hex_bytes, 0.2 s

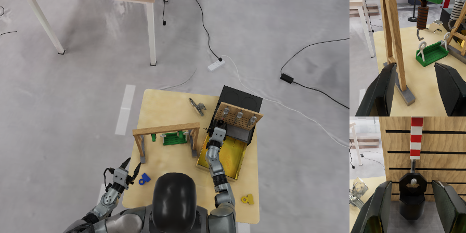R 236 958 408, 31 4 95, 95 0 -31, 41. L -146 911 207, 44 18 88, 89 -1 -45, 42. Camera 1073, 2 91 42, 100 -2 0

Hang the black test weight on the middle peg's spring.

8097FC7FF8008008007BD8008008008008008007B1
